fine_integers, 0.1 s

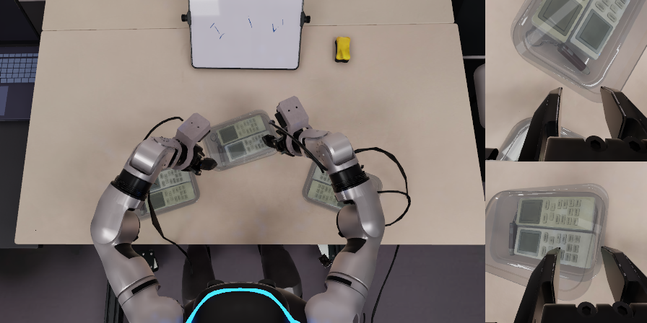R 380 -74 61, 39 51 -77, 46 -83 -31, 37. L 327 81 64, 10 -47 -88, -62 -72 32, 37. Camera 153 -13 846, 21 1 -98, -2 -100 -2
38032,-7373,6134,-25429,-5213,-7091,3664,32687,8068,6373,25466,-8611,3457,3664

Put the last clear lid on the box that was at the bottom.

39040,-6633,6830,-25199,-5501,-6967,3652,33616,7218,7082,25274,-8471,3690,3588
